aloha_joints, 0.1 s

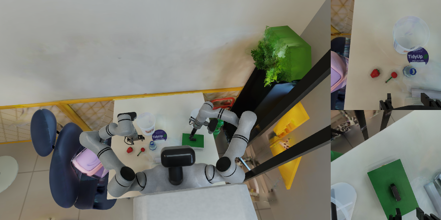R joints 65 66 -138 -89 -80 -77 -6, 313 -156 149, -6 17 -98, -84 53 14, 37. L joints -63 -68 89 118 80 125 -266, 259 204 290, 15 1 -99, 3 -100 0, 64. Camera -148 41 1277, 52 -3 -85, -9 -100 -2
[-1.104, -1.179, 1.555, 2.062, 1.403, 2.183, -4.648, 1.00, 1.129, 1.149, -2.404, -1.547, -1.403, -1.336, -0.107, 0.57]

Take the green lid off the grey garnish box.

[-1.104, -1.179, 1.555, 2.062, 1.403, 2.183, -4.648, 1.00, 1.157, 1.185, -2.446, -1.633, -1.544, -1.380, -0.254, 0.56]
